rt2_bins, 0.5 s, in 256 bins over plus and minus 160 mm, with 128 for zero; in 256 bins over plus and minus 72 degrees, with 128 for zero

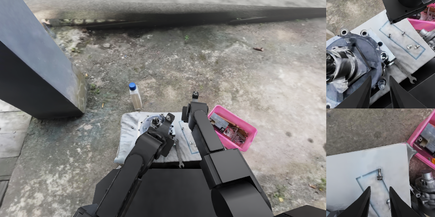R 528 -116 286, 23 -3 -97, -15 -99 0, 29. L 404 15 374, 45 -28 -85, -53 -85 -1, 29. Base. Camera 217 25 934, 50 -1 -87, 0 -100 1

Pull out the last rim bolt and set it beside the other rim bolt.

0 128 128 128 128 128 128 181 128 126 128 127 128 128 255 128 128 128
